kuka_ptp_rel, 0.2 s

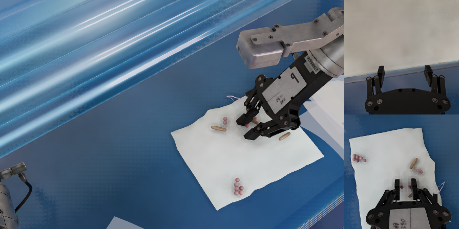R joints 52 54 -78 -95 38 28 33, 418 -101 17, 18 59 -79, 96 -27 1, 19. L joints -1 9 1 -101 -6 27 -9, 569 235 119, 96 -13 -26, -13 -99 0, 70. Camera 172 210 563, 48 -34 -81, -57 -82 0

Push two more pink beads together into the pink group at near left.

R: PTP_REL {A1 -0.11, A2 -0.04, A3 0.00, A4 -0.03, A5 -0.01, A6 -0.02, A7 -0.27}
R: GRIP(7.3)
